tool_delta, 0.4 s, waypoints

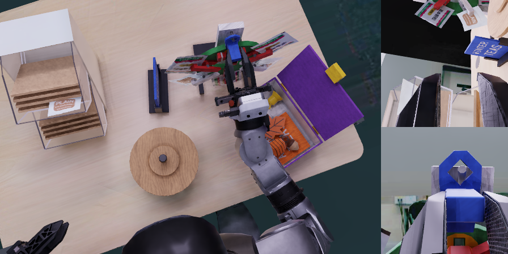R 77 738 277, -21 -39 90, 98 -1 22, 18. L -225 801 -19, 70 1 71, 12 98 -13, 19. Camera 968, 0 98 20, 100 0 0

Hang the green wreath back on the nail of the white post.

R492501503500500501486 L500499500500500500501
